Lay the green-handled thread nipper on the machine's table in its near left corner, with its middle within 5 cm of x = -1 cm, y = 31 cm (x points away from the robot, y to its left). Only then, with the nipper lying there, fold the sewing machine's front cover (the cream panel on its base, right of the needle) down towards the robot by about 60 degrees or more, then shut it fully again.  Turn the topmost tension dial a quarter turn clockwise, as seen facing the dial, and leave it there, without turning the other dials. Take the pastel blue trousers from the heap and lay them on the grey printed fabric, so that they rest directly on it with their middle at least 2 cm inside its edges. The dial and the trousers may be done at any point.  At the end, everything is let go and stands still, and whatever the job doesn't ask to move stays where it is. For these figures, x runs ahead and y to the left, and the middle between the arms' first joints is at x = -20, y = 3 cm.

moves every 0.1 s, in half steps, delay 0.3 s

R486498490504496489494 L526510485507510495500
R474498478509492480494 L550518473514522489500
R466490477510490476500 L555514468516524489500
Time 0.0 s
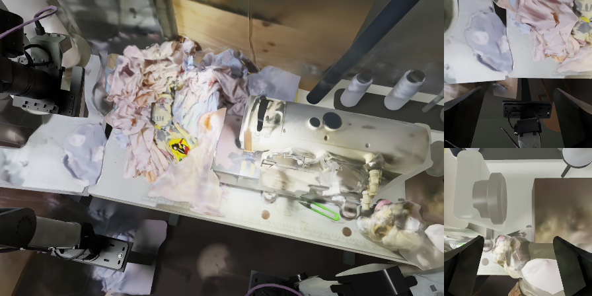C567 R621641296516553583598503479087 L408642340511590542598498479087

R461462474516488463493 L570498468528530483500
R458448479521482456493 L578496472531534480500
R459454485520482460495 L571502476528532483500
R459458485520480460493 L577500477527534481500
R457462485521480458493 L579502478529534479500
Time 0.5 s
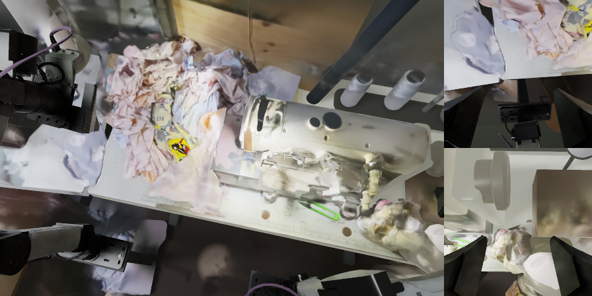C567 R616645291519551584598496481075 L416649333520587545594495468087

R459466487518482462500 L572502480527532481500
R454462490520480460493 L575500475527532479500
R450460494521478458493 L581498476530532477500
R453468496518480462500 L573496477527530479500
R451466498518480460495 L577496475527528477500
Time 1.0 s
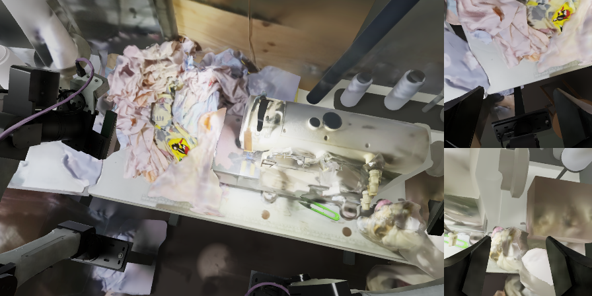C567 R610643286522541589597479486066 L428653326535580549586493449087

R450466503515480457495 L581494476528530475500
R454470502514482461500 L573496477525526478500
R450470505511484460495 L571494478524526476500
R448470507511484458495 L577492479528528473500
R452474506510486462500 L570492480525524478500
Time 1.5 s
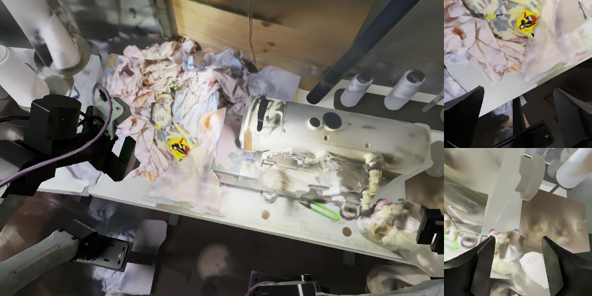C567 R602643284522531592592463491058 L442659318552571548572494431087

R451472508509484460500 L574492479526526475500
R449474513511484458500 L577490485530524473500
R453480512510486464500 L567492487526522475500
R452478514508486462492 L571488486523516478500
R454472514508486462492 L579484488520512476500
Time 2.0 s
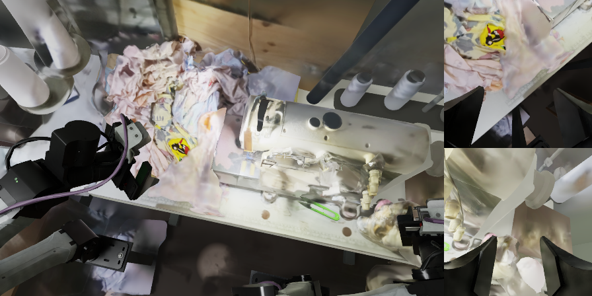C567 R594642284523524594584445494054 L455664311567561543556496417087

R448478517508484462495 L588494481518510477500
R460480513507486470500 L562492495513504482500
R460480513507488470495 L563490499511500480492
R460480513507488468495 L573494498509500480492
R452486516505486469500 L587506485509504480494
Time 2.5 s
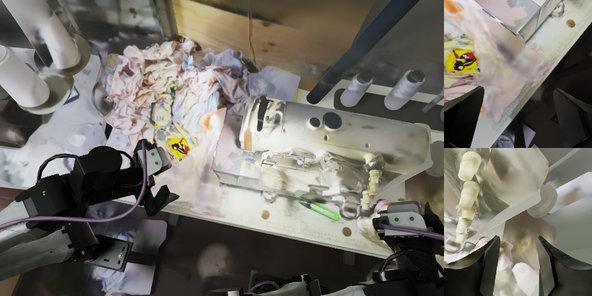C567 R586641285523517596571430495045 L468669304577552536543499410086

R462484513504490475500 L569498490507502483500
R463482510505490473500 L568494494509500480495
R465486508505494469500 L574490493508500476495
R461492509505494469500 L589498485508504476500
R468486505503496473500 L571498490507502481500
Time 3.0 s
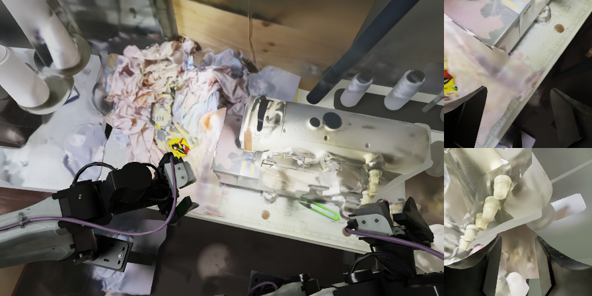C567 R580640287519512597561421498042 L479675301579551534540500408078

R472484503503498473492 L574494491506502479495
R472488503503498471492 L579488488506502475495
R463492506504498467495 L590498480506506477500
R472490503503500471500 L573494485504504479500
R487486498504502477500 L573490485504504477494
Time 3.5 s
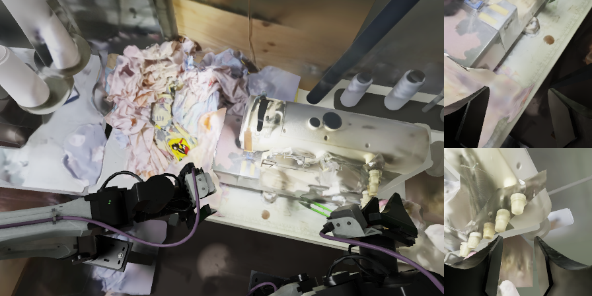C567 R572641289514507599549413499035 L493682297583547531534500406070

R503486495504506485500 L580486484506504475494
R505488495502506487500 L594496478506508477500
R503488495502506489500 L578486483504506477500
R501486494502506489500 L585470489503504473495
R499488496503504491500 L598460489505506469495
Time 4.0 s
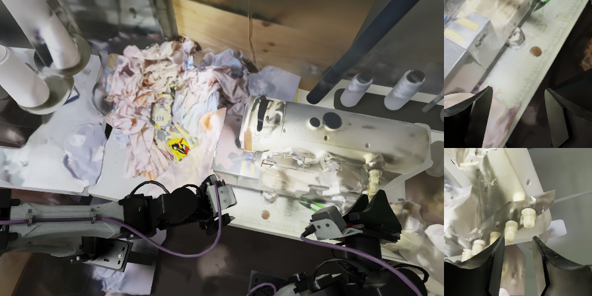C567 R569641290512506599543410500035 L504690293585546527530501405065

R500492498501502494500 L613472485505508471500
L589474487504506475500
L588476491504506477495
L594476494502508477495
L608486494503508479500
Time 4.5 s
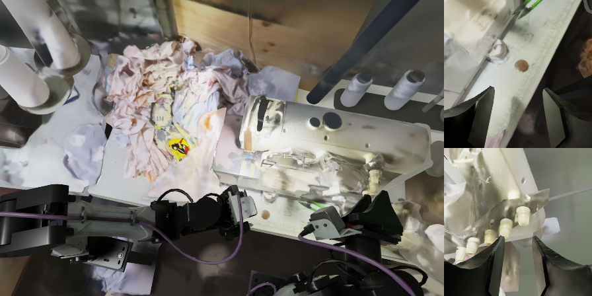C567 R569639289515504599539408498035 L516697290587543523526501403060

L586486491503508483500
L583488488502510486495
L589490489502512486495
L600496489502514486500
L581498488502512487500
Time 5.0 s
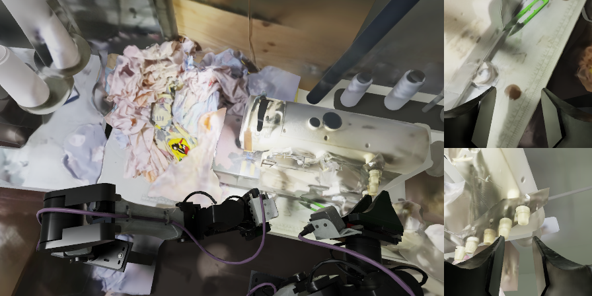C567 R570639289515504599539408498035 L529701291589540523525500403054

L569496486502512489495
L565492487504512489495
L565490487504512489500
L556492486502512489500
L548494486503512491500
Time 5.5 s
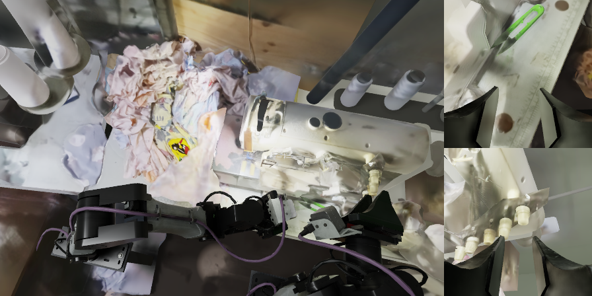C567 R570639289515504599539408498035 L542705291590539520522499402047

L544492486503510491500
L540490487503510491500
L538490487503510493500
L536492488503510493500
L536494488503510493500
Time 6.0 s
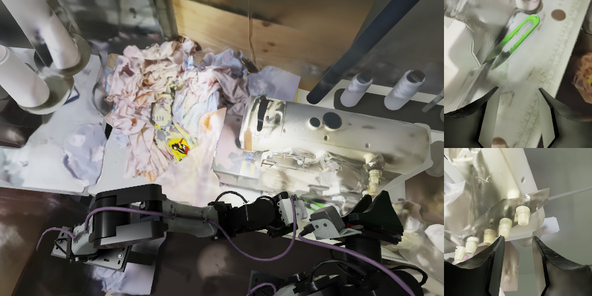C567 R570639289515504599539408498035 L548707291591538518520499402047

L528496487503508495500
L522496488503508495500
L520492488503508495500
L520490488503508495500
L520490488503508495500
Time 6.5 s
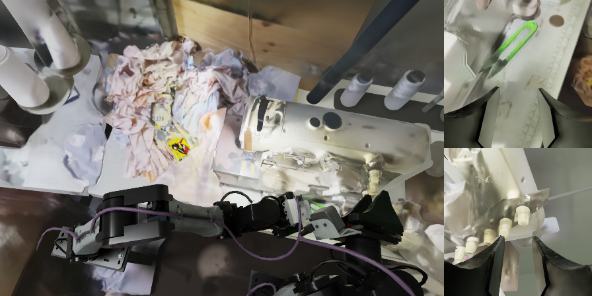C567 R570639289515504599539408498035 L551708291591537517519499402047

L518490489501508496500
L514492487501506496500
L509496490
L505498493
L504496497
L504492501
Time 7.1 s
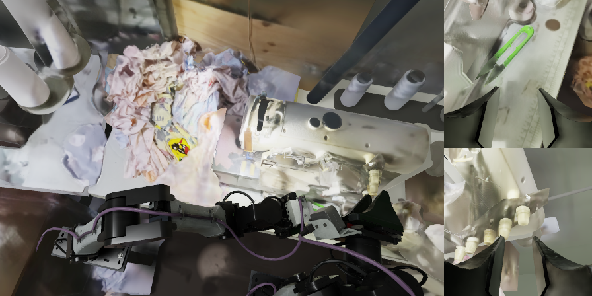C567 R570639289515504599539408498035 L553707290592536515516499401047

L505492503
L503492504
L502494502
hold
hold
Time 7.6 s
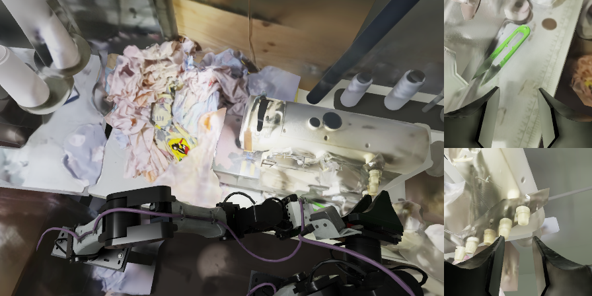C567 R570639289515504599539408498035 L553707289592536514515500401047

hold
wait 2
L519502505
L540504509500500502500
L557508513499502504500
L555518513499502508500
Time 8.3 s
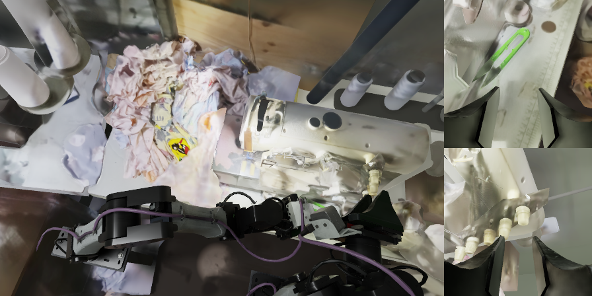C567 R569639289515504599539408498035 L554707289593535514515500401047

L540536511498502514500
L528550509499504516500
L511560506499502518500
L499562506499502516500
L493560507498500514500
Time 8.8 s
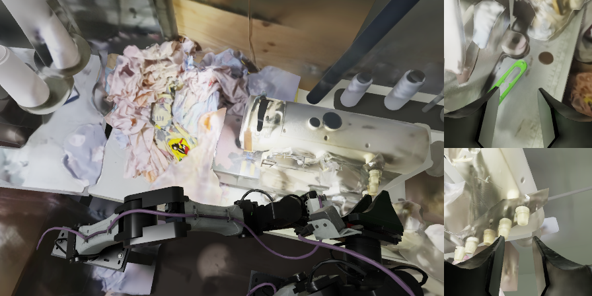C567 R569639289515504599539408498035 L568704291594530513514499401047

L493556507498500513500
L495540507499500508500
L493528507499500508500
L485528496499500508500
L480528487499500508500
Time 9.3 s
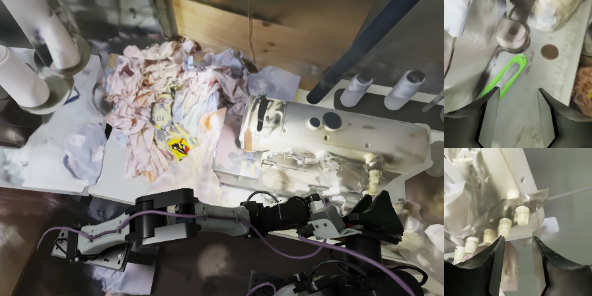C567 R570639289515504599539408498035 L569711290593533512513500401047

L474528478499500508500
L469530475499500508500
L464530466498500511500
L459530460498498513500
L460530468497498517500
L466530479497498517500
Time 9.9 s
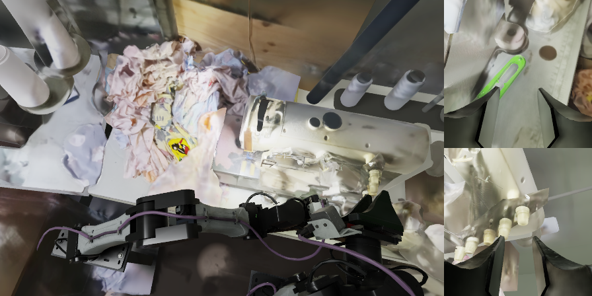C567 R570639289515504599539408498035 L568711288595530513513500401047

L472502493496498515500
L471486499496496515500
L468472503496502515500
L469460507498506511500
L472450515499518504510
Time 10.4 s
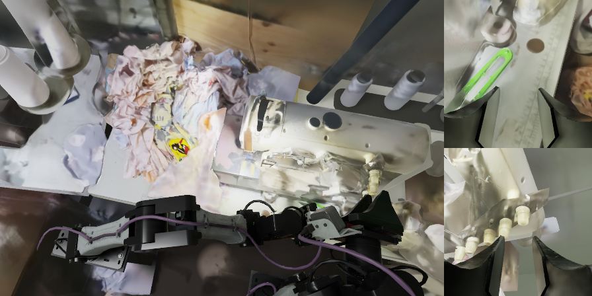C567 R570639289515504599539408498035 L567712285594531512512501401047

L473446523502528500510
L476458526502522500506
L479468518502516502500
L482476499501510504500
L484476491501508504500
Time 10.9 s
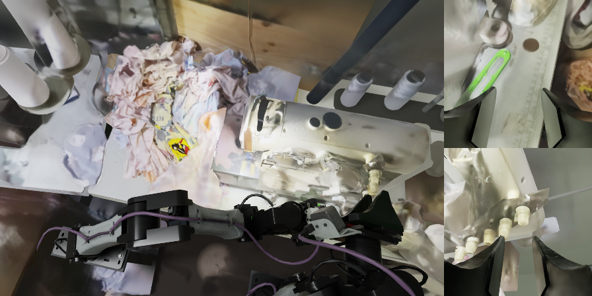C567 R570639289515504599539408498035 L565708288594533503503500400056

L485478493501506504500
L483476495
L487476496
L492482499
L496496501
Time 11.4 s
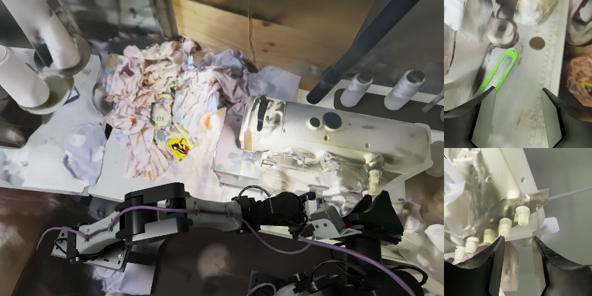C567 R570639289515504599539408498035 L563706288594534499499501400056

L496510503
L496514503
L498510502
L500508500
L500506500
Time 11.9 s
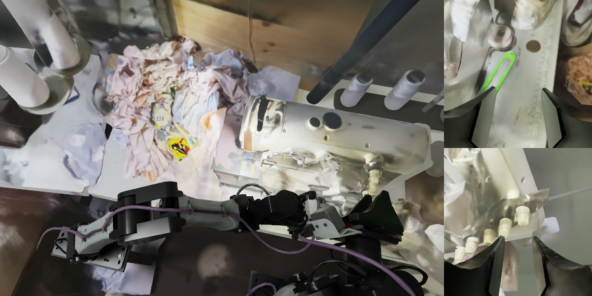C567 R570639289515504599539408498035 L563704288594534499499501400056

L500504502
L500504502
L500504502
L500504500
L511514506497486509500
L525522514497476517500
L536528520494464523500
L540538520492460526500
L519554515492466526500
L502572512494474525500
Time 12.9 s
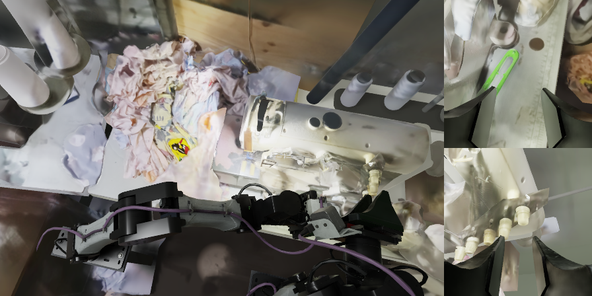C567 R570639289515504599539408498035 L567702289593537506506501400056

L496576513496480521500
L500558510496486513500
L505548505495490509500
L507538503497492505500
L509536503496492503500
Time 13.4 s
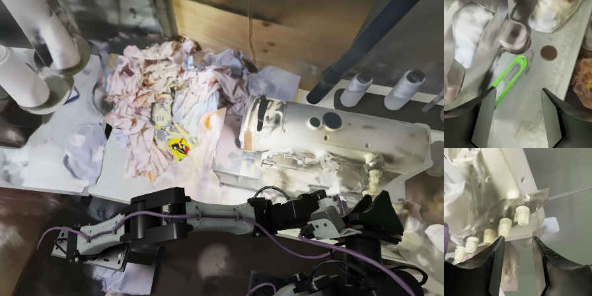C567 R570639289515504599539408498035 L568708291587546515516501401056

L509538503498492502500
L511540502498492500500
L511538502498492500500
L511534502498494500500
L510534500498494500500
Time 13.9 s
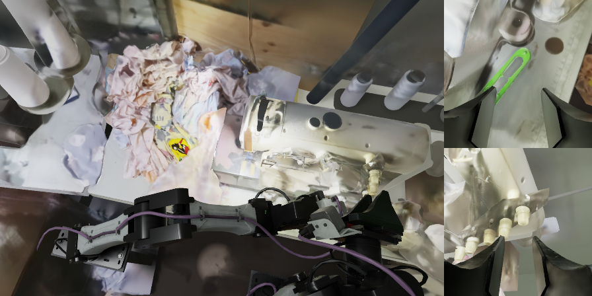C567 R570639289515504599539408498035 L568711291586548515517501402056

L508534501498494500500
L508532499496494503500
L508532499496494503500
L508532499496494503500
L502532498
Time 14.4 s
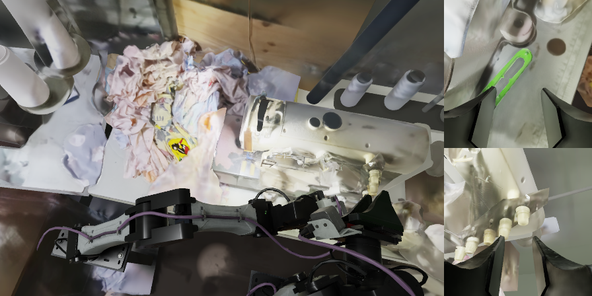C567 R570639289515504599539408498035 L568712291587547516518501402056

L495530497
L495530497
L493530497497502507500
L493530497497502507500
L493530497499504506500
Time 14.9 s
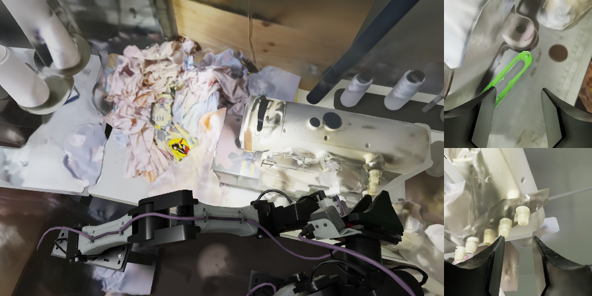C567 R570639289515504599539408498035 L570712292587545520522500402056

L493530497499504506500
L493528497499504506500
L493530497497504507500
L493528497497504507500
L488528488499504506500
L484528480499504506500
L479528473499504506500
L476528466497504507500
L471528458497504509500
L465526451496506511500
L462526446494508513500
